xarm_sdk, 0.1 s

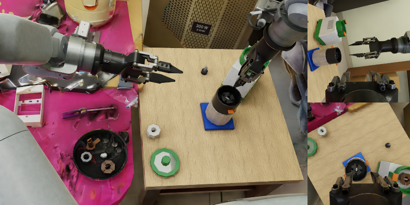R 476 -153 185, 8 11 -99, 88 -48 1, 43. L 446 33 240, -10 -98 -19, -16 -17 97, 45. Camera 3 205 869, 50 -16 -85, -9 -99 14
right.set_servo_cartesian([476.3, -152.8, 185.3, 179.3, -7.8, 61.2])
right.set_gripper_position(377)
left.set_servo_cartesian([446.1, 32.6, 240.4, 100.9, -7.9, -7.6])
left.set_gripper_position(393)

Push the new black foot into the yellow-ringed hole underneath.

right.set_servo_cartesian([511.4, -147.8, 194.6, 177.9, -6.5, 70.0])
right.set_gripper_position(380)
left.set_servo_cartesian([446.1, 32.6, 240.4, 101.0, -8.0, -7.7])
left.set_gripper_position(403)
